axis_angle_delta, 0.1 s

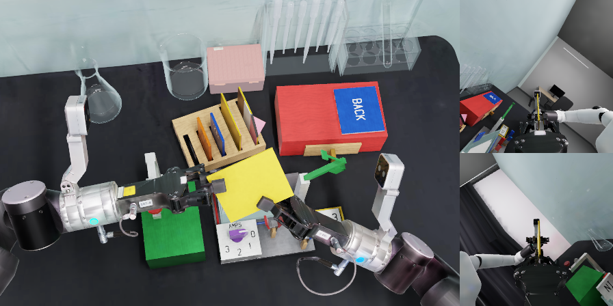R 385 -29 285, 28 85 45, 77 8 -63, 4. L 406 43 321, 15 -99 5, -77 -8 63, 22. Camera 96 35 1084, 42 -2 -91, -4 -100 0

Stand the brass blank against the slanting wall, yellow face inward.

right position: 0.0 0.0 0.0; rotation: -0.12 -0.08 0.99 0.1; gripper: 0.0
left rotation: 0.96 -0.26 0.13 0.1; gripper: 0.0
